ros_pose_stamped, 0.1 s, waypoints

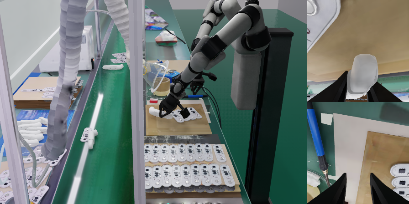R 205 -181 73, 9 -14 -99, -13 98 -15, 32. L 383 25 31, 42 -27 -87, 49 87 -3, 25. Camera 462 1735 823, -2 -92 -39, -100 2 0
right_pose: {position: {x: 0.2050, y: -0.1815, z: 0.0729}, orientation: {x: -0.070, y: 0.994, z: -0.074, w: 0.041}}
right_gripper: {position: 0.0315}
left_pose: {position: {x: 0.3825, y: 0.0252, z: 0.0313}, orientation: {x: 0.240, y: 0.936, z: -0.080, w: 0.247}}
left_gripper: {position: 0.0251}

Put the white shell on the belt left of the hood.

right_pose: {position: {x: 0.2050, y: -0.1814, z: 0.0729}, orientation: {x: -0.070, y: 0.994, z: -0.071, w: 0.040}}
right_gripper: {position: 0.0321}
left_pose: {position: {x: 0.4765, y: 0.0690, z: 0.0379}, orientation: {x: 0.105, y: 0.959, z: -0.037, w: 0.262}}
left_gripper: {position: 0.0000}
